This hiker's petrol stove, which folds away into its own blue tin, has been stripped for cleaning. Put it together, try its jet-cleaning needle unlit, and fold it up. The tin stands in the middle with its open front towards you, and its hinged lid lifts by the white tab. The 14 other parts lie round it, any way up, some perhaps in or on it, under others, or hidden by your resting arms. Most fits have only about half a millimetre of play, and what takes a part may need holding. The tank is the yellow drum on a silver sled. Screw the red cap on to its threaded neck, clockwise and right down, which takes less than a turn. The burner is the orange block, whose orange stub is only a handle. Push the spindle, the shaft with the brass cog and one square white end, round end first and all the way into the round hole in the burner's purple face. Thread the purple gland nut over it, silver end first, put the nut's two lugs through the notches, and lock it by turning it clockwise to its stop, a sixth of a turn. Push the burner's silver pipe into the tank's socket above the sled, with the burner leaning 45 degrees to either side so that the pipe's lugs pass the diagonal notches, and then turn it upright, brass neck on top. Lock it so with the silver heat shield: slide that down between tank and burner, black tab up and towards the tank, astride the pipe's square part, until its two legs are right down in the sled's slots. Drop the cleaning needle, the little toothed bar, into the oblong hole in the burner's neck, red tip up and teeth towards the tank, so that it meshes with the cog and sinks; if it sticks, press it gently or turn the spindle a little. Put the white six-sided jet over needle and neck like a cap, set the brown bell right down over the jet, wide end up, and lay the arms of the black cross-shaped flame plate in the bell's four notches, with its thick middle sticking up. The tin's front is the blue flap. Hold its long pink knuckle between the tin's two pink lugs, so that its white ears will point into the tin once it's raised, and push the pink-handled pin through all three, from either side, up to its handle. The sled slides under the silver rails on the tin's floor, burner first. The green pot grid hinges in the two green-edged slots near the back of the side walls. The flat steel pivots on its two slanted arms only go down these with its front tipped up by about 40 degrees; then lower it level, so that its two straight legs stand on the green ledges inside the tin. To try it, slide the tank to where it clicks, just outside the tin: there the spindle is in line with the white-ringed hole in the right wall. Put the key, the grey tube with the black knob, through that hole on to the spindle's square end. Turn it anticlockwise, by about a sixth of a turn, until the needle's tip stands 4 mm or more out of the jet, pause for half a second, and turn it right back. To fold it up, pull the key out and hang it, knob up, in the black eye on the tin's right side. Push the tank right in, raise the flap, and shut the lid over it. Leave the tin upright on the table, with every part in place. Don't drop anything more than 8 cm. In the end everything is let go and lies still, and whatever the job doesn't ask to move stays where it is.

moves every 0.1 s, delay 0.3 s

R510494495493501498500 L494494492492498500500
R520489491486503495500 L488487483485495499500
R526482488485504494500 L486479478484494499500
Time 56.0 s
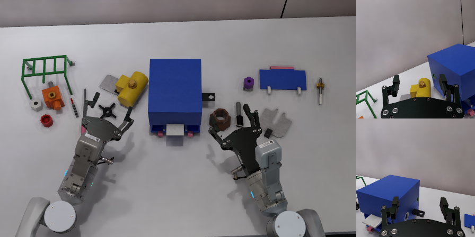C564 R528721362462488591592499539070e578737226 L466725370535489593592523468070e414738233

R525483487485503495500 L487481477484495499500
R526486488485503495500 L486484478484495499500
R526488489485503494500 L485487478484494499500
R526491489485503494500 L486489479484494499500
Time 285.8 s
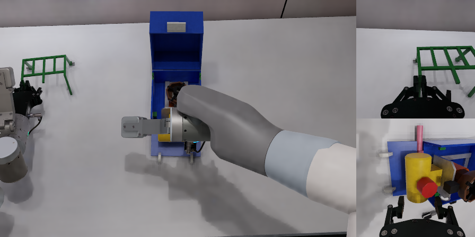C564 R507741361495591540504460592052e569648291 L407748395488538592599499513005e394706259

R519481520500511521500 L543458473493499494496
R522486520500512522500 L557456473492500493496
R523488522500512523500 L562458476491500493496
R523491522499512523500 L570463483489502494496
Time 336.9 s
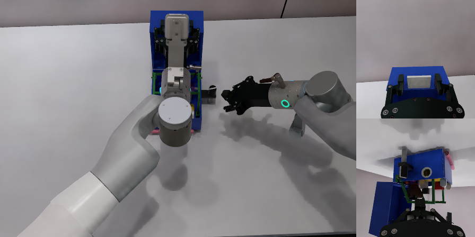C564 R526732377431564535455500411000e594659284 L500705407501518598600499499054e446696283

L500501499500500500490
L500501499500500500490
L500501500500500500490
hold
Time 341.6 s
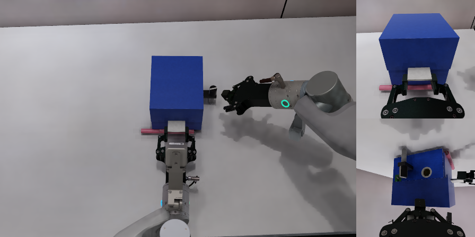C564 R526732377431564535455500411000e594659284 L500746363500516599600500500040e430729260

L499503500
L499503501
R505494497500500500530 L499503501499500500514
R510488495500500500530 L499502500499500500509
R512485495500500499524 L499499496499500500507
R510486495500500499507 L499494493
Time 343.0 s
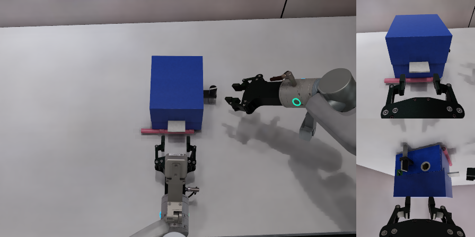C564 R530727375432564534455500411030e597656281 L500744355501517599600500499049e428732255

L500498501
hold
hold
hold
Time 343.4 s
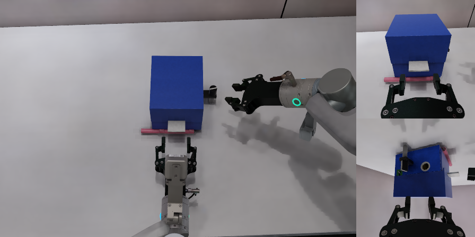C564 R530727375432564534455500411030e597656281 L500743355500517599600500500049e428732254

hold
hold
hold
hold
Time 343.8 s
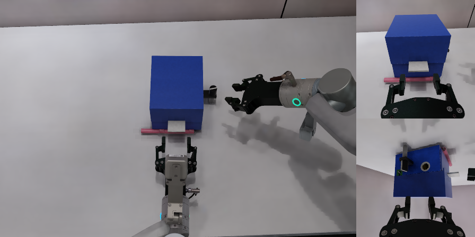C564 R530727375432564534455500411030e597656281 L500743355500517599600500500049e428732254

hold
hold
hold
hold
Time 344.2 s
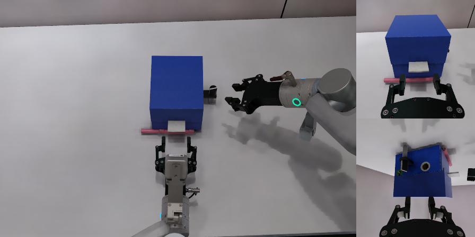C564 R530727375432564534455500411030e597656281 L500743355500516599600500500049e428732254

done
